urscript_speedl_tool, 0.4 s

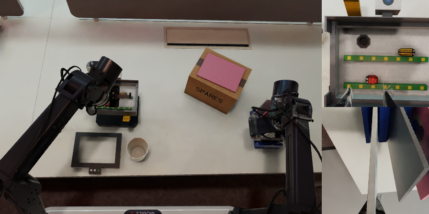R 441 775 279, 51 86 7, 1 -9 100, 5. L -134 765 371, -1 93 38, 100 1 0, 33. Camera 957, 5 91 41, 100 -6 0

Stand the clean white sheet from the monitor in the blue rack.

speedl(in_tool([0.018, 0.012, 0.038, 0.12, 0.03, -0.06]), a=5) # right
rq_move(255) # right
speedl(in_tool([0.001, -0.001, -0.002, 0.00, 0.01, -0.01]), a=5) # left
rq_move(156) # left
